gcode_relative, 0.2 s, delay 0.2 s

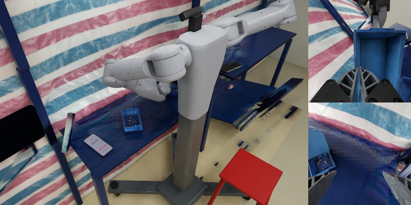R 257 -400 200, 53 23 -82, 39 -92 -1, 82. L 291 -184 175, 42 -91 1, -72 -34 -61, 2. Camera -531 789 968, 55 -53 -64, -70 -71 0

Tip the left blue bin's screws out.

T2 G91 G1 X-6.7 Y1.9 Z-1.8 A-0.9 B-3.5 C0.3 S0.0
